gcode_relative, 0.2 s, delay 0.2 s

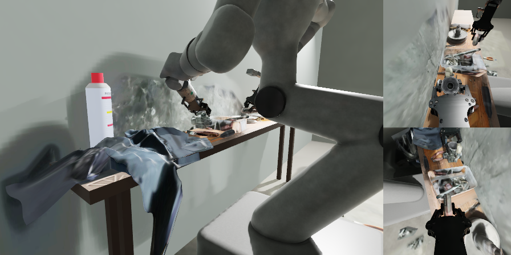R 219 -228 94, 23 64 -73, 97 -23 11, 26. L 319 21 89, 18 -80 -57, -98 -22 0, 52. Camera -275 787 200, 64 -75 -18, -76 -65 0

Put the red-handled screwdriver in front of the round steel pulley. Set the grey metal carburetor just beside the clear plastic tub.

T1 G91 G1 X-4.4 Y-10.7 Z-1.1 A0.4 B0.0 C2.4 S0.0
T2 G91 G1 X0.6 Y-1.5 Z-3.2 A0.0 B0.0 C0.0 S11.1
